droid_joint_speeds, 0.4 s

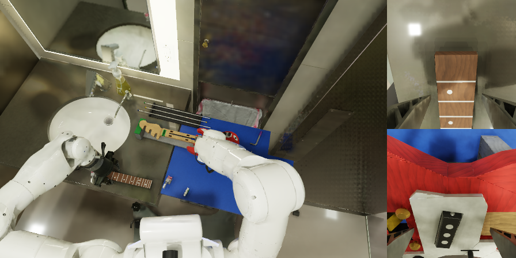R joints -117 90 107 -118 23 -3 23, 455 -148 102, 44 -12 -89, 27 96 0, 67. L joints -51 -25 68 -105 148 -4 65, 343 274 28, -6 -25 -97, 97 -24 0, 54. Camera 40 -39 1083, 44 -2 -90, -2 -100 1

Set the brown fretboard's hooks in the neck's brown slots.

[0.00, 0.00, 0.00, 0.00, 0.00, 0.00, 0.00, 0.22, 0.04, 0.00, 0.00, -0.01, 0.01, -0.01, -0.04, 0.38]
